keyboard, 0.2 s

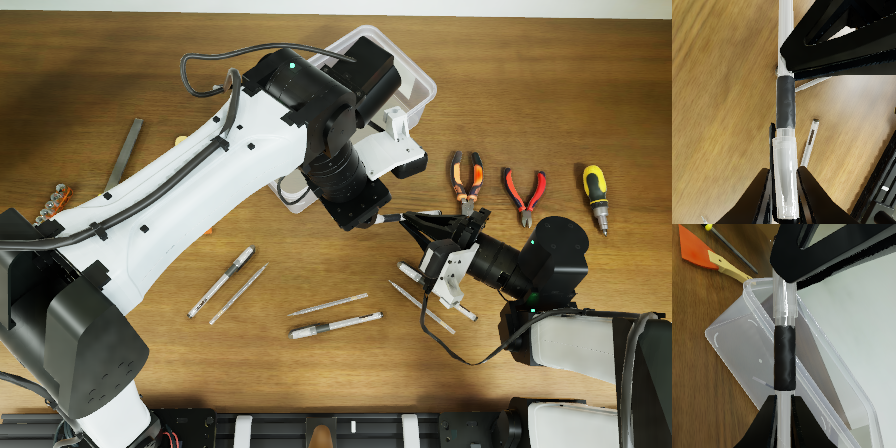R 110 607 236, -84 14 53, 25 -76 60, 9. L 44 568 227, 35 93 -11, 49 -28 -82, 13. Camera 747, 1 93 36, 100 -1 0

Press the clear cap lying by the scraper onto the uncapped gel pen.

R> x9 L> x13
